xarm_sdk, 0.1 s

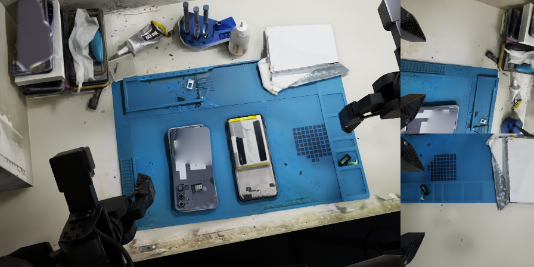R 339 -305 100, 0 0 -100, -5 -100 0, 89. L 318 136 75, 55 -8 -83, 4 -99 12, 80. Camera 151 29 852, 28 -5 -96, -19 -98 0
right.set_servo_cartesian([338.8, -304.9, 100.4, -179.8, -0.1, -2.8])
right.set_gripper_position(699)
left.set_servo_cartesian([318.2, 136.5, 74.9, 171.7, -32.9, 7.0])
left.set_gripper_position(629)

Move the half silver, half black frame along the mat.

right.set_servo_cartesian([338.9, -304.8, 100.5, -179.7, -0.1, -2.9])
left.set_servo_cartesian([281.2, 214.8, 61.8, 179.8, -32.3, 5.7])
left.set_gripper_position(620)
